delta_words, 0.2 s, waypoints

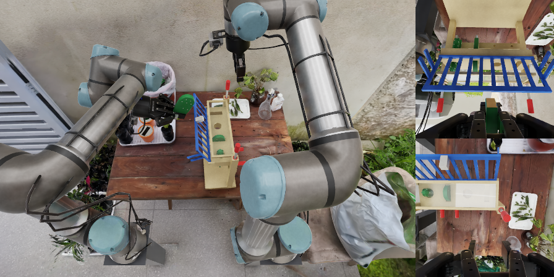R 112 588 625, 14 99 -3, -6 3 100, 42. L -92 664 509, 92 38 6, -7 0 100, 15. Camera 1036, 0 85 52, 100 0 0

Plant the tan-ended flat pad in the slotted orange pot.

R right 5 up 38 near 81 tipnear 1 tipleft 28 close 1 L right 90 up 24 away 4 tipnear 1 tipleft 14 close 1
